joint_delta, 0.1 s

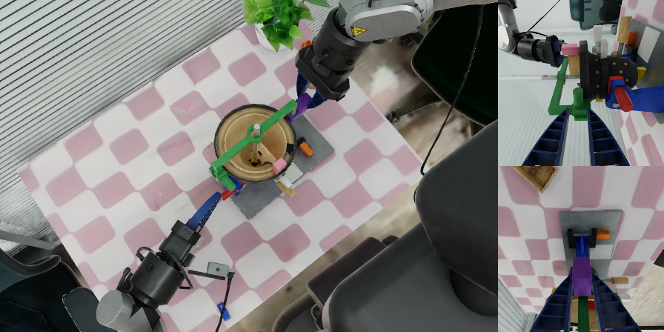R joints -88 -63 88 -95 73 -56 -137, 393 -115 184, -1 27 -96, -100 -6 0, 24. L joints -8 50 -27 -71 159 69 -51, 337 160 174, 33 -94 1, 1 -1 -100, 23. Camera 153 208 1120, 20 -15 -97, -59 -81 0

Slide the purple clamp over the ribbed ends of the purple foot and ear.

R500500500500500500500513 L500500500500500500500499
